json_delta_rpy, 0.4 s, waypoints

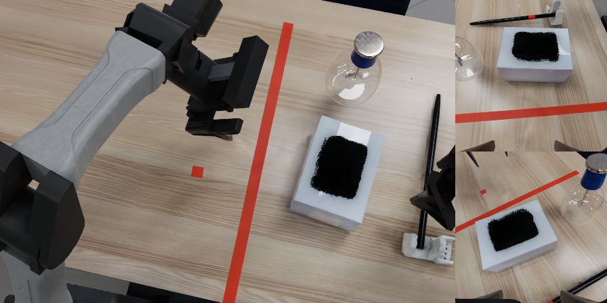R 317 -275 136, 29 66 -70, 87 -48 -9, 74. L 371 39 127, -6 -69 -72, -99 11 -1, 74. Camera 73 -13 910, 29 6 -96, 20 -98 0

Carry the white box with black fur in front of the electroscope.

{"done": true}
